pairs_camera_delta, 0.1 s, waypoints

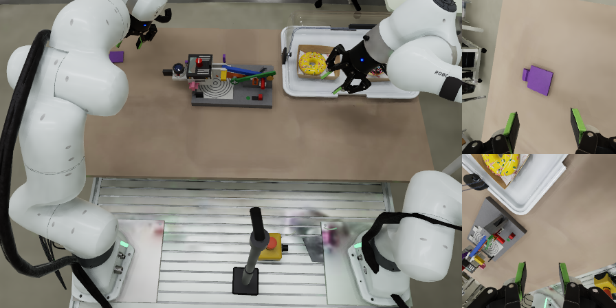R 282 -200 1026, -41 32 85, 60 80 -1, 48. L -351 -372 1241, -51 40 76, 80 -12 59, 70. Camera 1051, 0 -42 -91

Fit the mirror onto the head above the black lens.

R: position x=+0 y=+0 z=+0 rotation rx=+0.0 ry=+0.2 rz=-0.1 grip=+1 | L: position x=-6 y=-3 z=+6 rotation rx=+2.5 ry=-3.0 rz=-3.6 grip=+1
